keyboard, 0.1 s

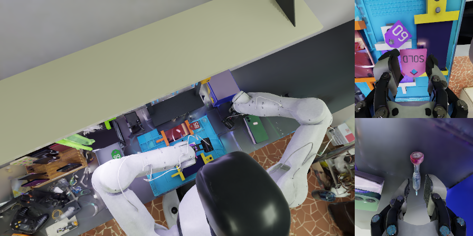R 350 1215 376, 9 99 9, -72 0 70, 27. L 78 1128 105, 23 97 9, 35 0 -94, 42. Camera 1228, 0 96 27, 100 0 0

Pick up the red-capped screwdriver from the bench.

R> x27 L> a29 r7 s3 q1 x11
